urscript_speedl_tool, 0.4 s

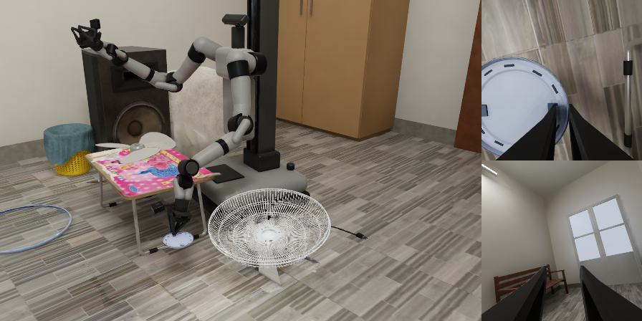R -700 93 1892, -40 -60 -69, -91 20 36, 36. L -251 797 1406, -28 95 -15, -48 -1 88, 13. Base. Camera 968, 0 34 94, 100 0 0

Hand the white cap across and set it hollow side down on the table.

speedl(in_tool([0.054, -0.014, 0.042, 0.00, 0.00, 0.00]), a=5) # right
rq_move(154) # right
speedl(in_tool([0.021, 0.000, -0.066, 0.00, 0.00, 0.00]), a=5) # left
rq_move(255) # left
set_base([0.000, 0.000, 0.000])
